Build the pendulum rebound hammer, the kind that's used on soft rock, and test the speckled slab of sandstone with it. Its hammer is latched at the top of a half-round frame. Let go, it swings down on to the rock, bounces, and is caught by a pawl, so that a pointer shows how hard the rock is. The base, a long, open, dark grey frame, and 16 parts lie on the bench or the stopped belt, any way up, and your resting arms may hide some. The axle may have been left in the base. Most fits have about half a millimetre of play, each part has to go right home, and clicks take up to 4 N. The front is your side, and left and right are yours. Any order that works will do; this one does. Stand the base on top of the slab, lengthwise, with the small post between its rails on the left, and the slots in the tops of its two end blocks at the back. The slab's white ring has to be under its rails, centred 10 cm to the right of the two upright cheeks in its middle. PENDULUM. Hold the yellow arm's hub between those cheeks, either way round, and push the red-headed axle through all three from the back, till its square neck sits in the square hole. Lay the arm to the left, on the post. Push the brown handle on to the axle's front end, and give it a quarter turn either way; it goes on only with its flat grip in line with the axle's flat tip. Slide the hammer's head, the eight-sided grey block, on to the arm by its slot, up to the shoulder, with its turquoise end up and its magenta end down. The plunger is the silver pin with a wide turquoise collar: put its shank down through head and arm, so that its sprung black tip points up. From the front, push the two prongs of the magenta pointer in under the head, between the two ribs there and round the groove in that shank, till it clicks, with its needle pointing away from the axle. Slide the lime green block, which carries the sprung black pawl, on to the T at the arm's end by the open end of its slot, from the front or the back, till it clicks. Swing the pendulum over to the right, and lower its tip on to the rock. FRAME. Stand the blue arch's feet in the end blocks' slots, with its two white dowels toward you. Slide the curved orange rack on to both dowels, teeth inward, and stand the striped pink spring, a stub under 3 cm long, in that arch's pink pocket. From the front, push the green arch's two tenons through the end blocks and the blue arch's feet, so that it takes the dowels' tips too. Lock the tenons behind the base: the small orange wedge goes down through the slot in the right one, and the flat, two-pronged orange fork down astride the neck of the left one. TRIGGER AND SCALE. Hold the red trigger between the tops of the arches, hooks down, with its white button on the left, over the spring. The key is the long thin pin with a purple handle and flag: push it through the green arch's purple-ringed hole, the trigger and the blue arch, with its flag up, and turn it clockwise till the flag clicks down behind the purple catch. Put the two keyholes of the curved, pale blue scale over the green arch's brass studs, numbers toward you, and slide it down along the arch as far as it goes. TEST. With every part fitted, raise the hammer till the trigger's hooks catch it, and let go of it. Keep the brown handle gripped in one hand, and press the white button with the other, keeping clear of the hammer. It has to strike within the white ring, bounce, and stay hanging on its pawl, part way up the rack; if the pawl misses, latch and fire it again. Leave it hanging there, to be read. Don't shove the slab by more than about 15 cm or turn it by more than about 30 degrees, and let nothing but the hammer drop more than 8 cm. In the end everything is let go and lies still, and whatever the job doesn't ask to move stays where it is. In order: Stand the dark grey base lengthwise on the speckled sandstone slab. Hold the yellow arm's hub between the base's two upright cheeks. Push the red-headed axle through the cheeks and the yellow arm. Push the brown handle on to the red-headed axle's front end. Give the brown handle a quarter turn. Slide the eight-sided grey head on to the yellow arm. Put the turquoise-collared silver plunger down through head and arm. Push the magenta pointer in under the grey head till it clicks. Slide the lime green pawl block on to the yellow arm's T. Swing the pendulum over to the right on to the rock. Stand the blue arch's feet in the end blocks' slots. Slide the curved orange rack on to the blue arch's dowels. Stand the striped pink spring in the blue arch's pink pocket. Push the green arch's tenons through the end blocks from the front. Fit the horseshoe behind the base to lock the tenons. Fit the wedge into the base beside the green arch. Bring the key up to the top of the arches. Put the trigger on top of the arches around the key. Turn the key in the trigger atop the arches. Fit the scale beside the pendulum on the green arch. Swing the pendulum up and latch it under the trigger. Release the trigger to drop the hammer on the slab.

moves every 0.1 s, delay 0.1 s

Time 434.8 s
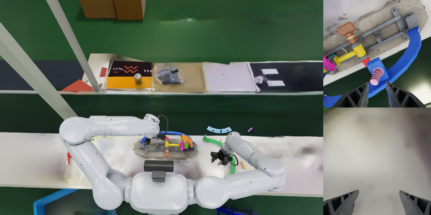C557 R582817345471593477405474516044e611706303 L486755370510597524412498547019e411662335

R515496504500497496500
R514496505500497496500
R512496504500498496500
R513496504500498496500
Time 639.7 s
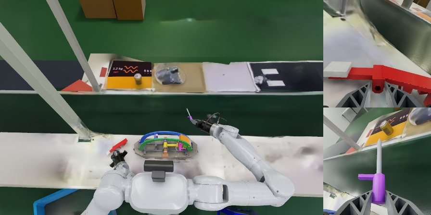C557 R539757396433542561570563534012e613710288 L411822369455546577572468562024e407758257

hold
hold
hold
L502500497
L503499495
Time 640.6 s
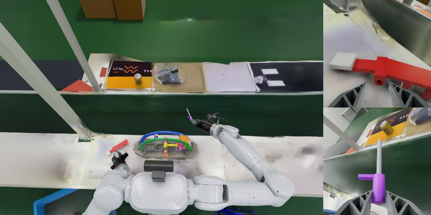C557 R539757396433542561570563534012e613710288 L413822367455546577572468562025e407757255

hold
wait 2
L502494495499503500500
L504489490498506501500
L501489490496512502521
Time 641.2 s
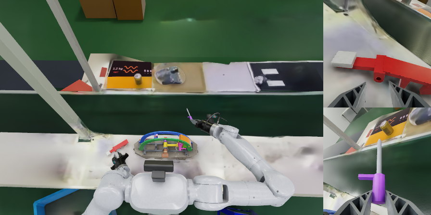C557 R539757396433542561570563534012e613710288 L414820365458547578574469559025e404753254

L498492492495516502521
L492493494495518503512
L490495495495519504500
L487496495496519505500
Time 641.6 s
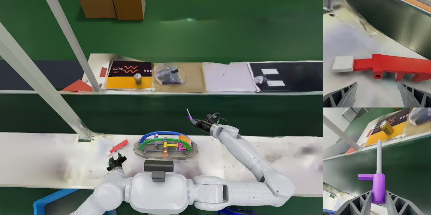C557 R539757396433542561570563534012e613710288 L412817362476551582587474542046e392740254

L486498495496519504500
L484499495497519504500
L483499496498519505500
L482500495498519505500
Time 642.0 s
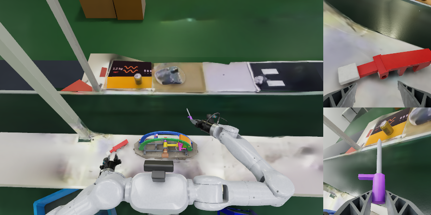C557 R539757396433542561570563534012e613710288 L408817360497554584596479517046e382726259

L482500496498519504500
L482500496499519504500e496484500
L482500496500519504500e501493494
L479499495501517504500
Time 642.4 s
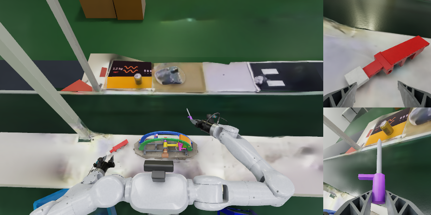C557 R539757396433542561570563534012e613710288 L403816358519555582598483489046e378717262

L480499496502517504500
L481499497503518503500e500505502
L481500497503518503500e501510502
L479498500504516503500
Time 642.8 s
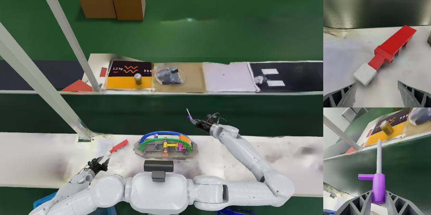C557 R539757396433542561570563534012e613710288 L397816355538553576592487463046e378717263

L482498501505517502500
L489500501503511502500
L489501501503510502500e499509510
L493499499504514501500e499513512
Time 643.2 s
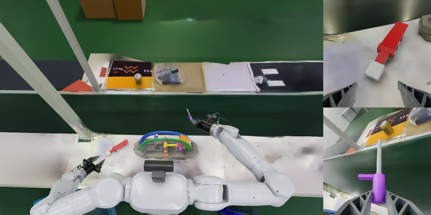C557 R539757396433542561570563534012e613710288 L393816354552550569583491444046e377721268

L490500503504509501500
L493500505505511501500
L496501503506516501500
L496502508505512501500
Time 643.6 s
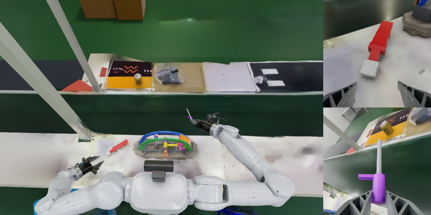C557 R539757396433542561570563534012e613710288 L391816353565546561570496429046e377726272

L499502511504506500500
L503502509503505500500
L501501506502503500500
L500499504
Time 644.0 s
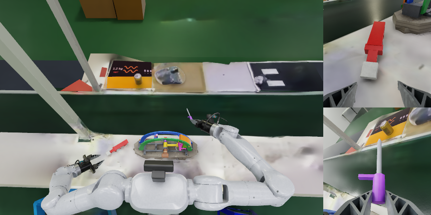C557 R539757396433542561570563534012e613710288 L391817356569544557564499423046e379732276

hold
hold
hold
L502502507500502500500
L505504513500505500500
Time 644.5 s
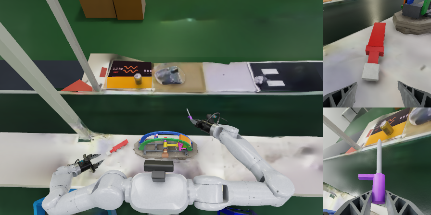C557 R539757396433542561570563534012e613710288 L392818357570544556563499422046e379734278

L509506518500507500500
L511506518501507500500
L510505517501506499500
L506503511500504499500
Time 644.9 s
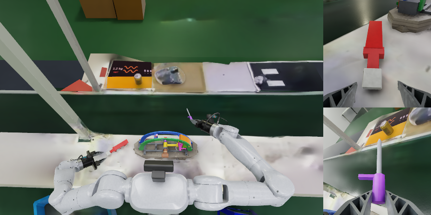C557 R539757396433542561570563534012e613710288 L396821362575544548555499416046e382740283

L505502509
L506503506
L506504504
L506503504
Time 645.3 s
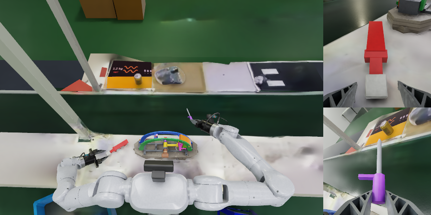C557 R539757396433542561570563534012e613710288 L398822365576544548554499416046e383743286

L504502503
L505501503
L505502504
L505503504
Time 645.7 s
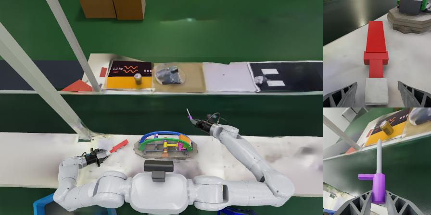C557 R539757396433542561570563534012e613710288 L400823366576544547553499416046e384744287

L503502503500500500460
L500501501500500500460
L499500500500500500468
L500500500500500500475e497496501
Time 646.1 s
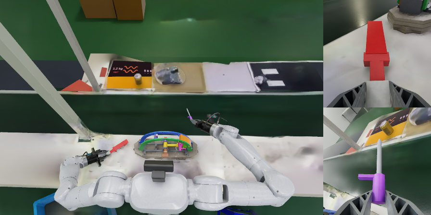C557 R539757396433542561570563534012e613710288 L400823367576544547553499415026e384744287

L500500500500500500475
L499500500500500501475
hold
hold
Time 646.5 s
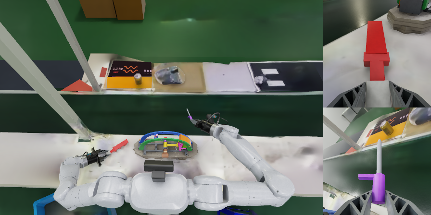C557 R539757396433542561570563534012e613710288 L400823367576544548553499415026e383744287

hold
hold
hold
R500500495499502504490 L500496500
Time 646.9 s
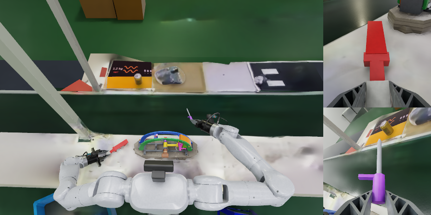C557 R539757396433542561570563534012e613709288 L400823367576544548554499416026e383743287

R501500491498504508490 L500492500
R502504485497503507490 L503489502
R502504484497503506490 L505488505500501499490
R502503483497503506490 L507488505
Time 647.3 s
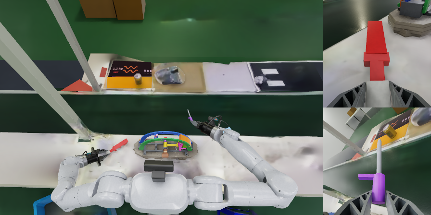C557 R539756392431535564563572529012e613703286 L401820367576544547553498415026e382740286

R501503483497503506490 L507488506
R501504486497502504490 L506489505501501499490
R501503487498501503490 L507491506
R501502487499502504490 L509492508501501498490
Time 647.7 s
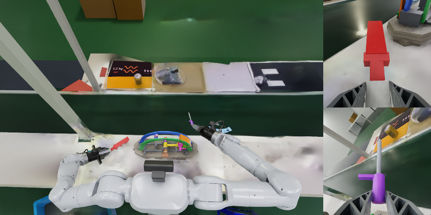C557 R539756387431532565559577525012e612696285 L404816369577543547552498415026e381739286

R501503486498502504490 L511492510501502498490
R501503486498501504490 L512492510
R502502487498502504490 L512492510501502498490
R501502487498502504490 L512493510
